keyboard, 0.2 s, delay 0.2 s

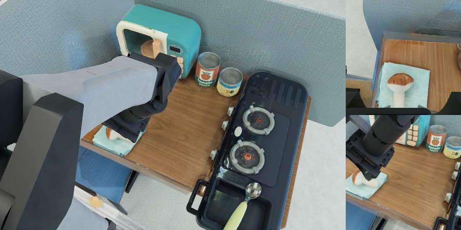R -107 546 293, -56 79 24, 35 -4 94, 46. Camera 607, 0 86 52, 100 0 0

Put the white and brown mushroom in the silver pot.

> a2 f6 w1 x1
